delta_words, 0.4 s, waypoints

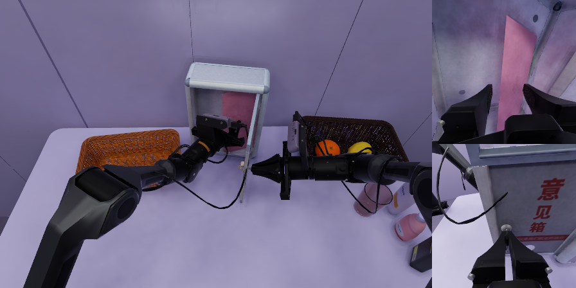R 108 559 375, -92 34 18, 21 5 98, 4. L 43 584 556, 50 15 85, 85 -23 -47, 57. Camera 709, 1 78 63, 100 -1 0

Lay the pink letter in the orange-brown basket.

R right 0 tipaway 0 close 4 L right 2 down 10 near 1 tipnear 1 close 1
